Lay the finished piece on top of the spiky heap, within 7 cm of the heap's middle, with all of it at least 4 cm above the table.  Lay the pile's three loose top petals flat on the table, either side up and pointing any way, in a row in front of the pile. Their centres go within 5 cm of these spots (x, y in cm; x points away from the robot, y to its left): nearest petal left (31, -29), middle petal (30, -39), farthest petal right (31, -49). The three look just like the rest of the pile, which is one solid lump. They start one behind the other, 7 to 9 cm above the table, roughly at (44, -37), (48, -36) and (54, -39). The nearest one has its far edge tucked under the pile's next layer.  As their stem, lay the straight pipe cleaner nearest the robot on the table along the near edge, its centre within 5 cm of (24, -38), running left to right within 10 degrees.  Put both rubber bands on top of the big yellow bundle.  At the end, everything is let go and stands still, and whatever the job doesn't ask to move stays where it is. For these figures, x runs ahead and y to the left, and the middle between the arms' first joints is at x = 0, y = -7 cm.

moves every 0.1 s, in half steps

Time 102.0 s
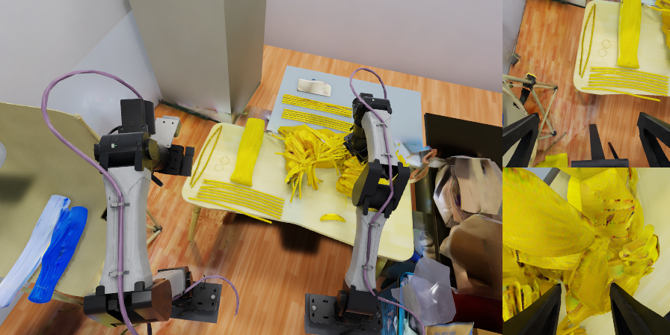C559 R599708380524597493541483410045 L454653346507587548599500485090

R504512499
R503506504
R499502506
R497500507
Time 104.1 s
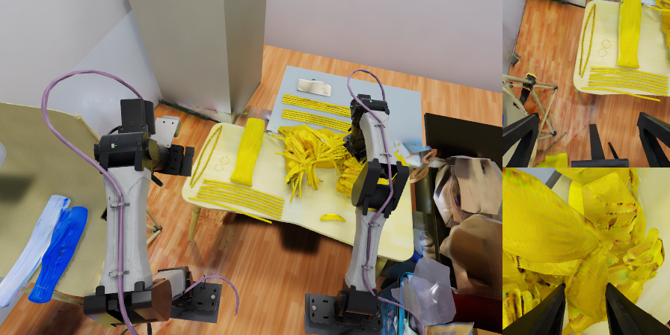C559 R600709381527596494540484410036 L454653346507587548599500485090

R498502498498500502489
R497502496498500502492
R497502496498500502492
R497502496498500502491
R497502496
R497502496
R497502496
R497502496
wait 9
R500492498
R500482498
R500476498
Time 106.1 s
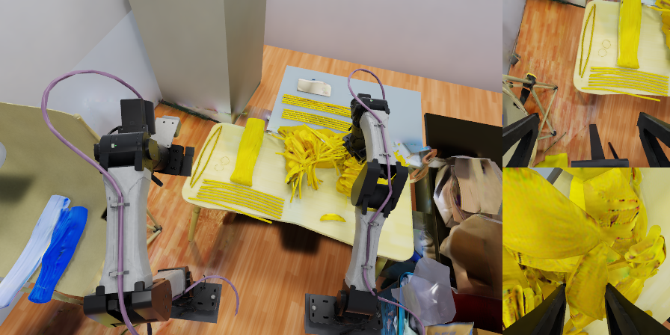C559 R599709381525597493541484410035 L454653346507587548599500485090

R502474500
R506476501
R509480503503500493490
R511484504503500493490
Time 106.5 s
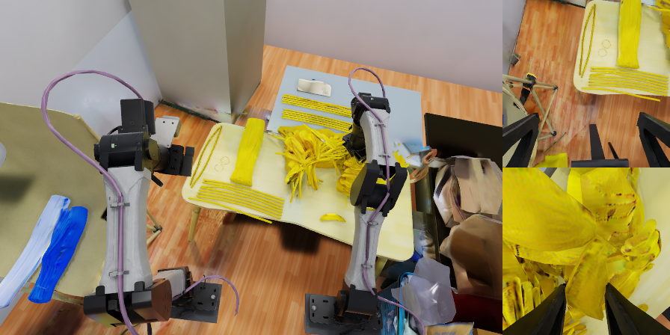C559 R598707380523597491541482410035 L454653346507587548599500485090

R511484508505500493490
R512484510507500493490
R512486510507500491490
R512486510507500493490
R511486508507500493490
